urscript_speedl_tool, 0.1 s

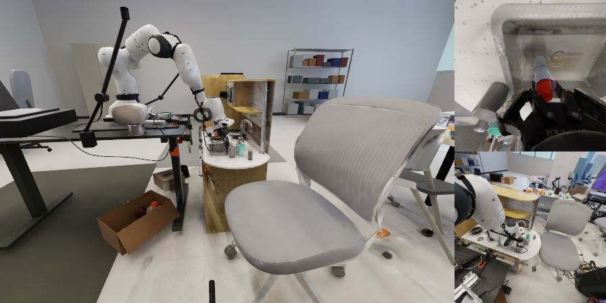R 7 405 1074, 25 97 3, -14 1 99, 49. Camera 468, 0 35 94, 100 0 0

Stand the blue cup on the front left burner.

speedl(in_tool([0.005, 0.002, -0.035, 0.00, 0.00, 0.00]), a=5)
rq_move(231)
